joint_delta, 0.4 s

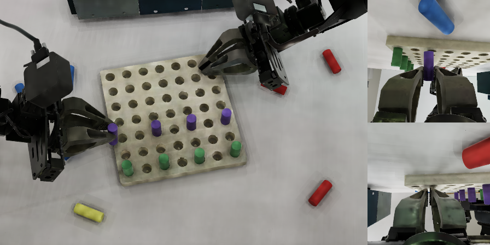R joints 9 49 4 68 64 -139, 401 -31 28, -17 82 -55, -98 -18 3, 2. L joints -1 28 50 89 -53 -21, 285 113 52, 13 -80 -59, 97 21 -8, 12. Camera -1 5 702, 42 0 -91, 0 -100 0

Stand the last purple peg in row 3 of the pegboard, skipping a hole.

R507509503489481499499 L491518493486495519488
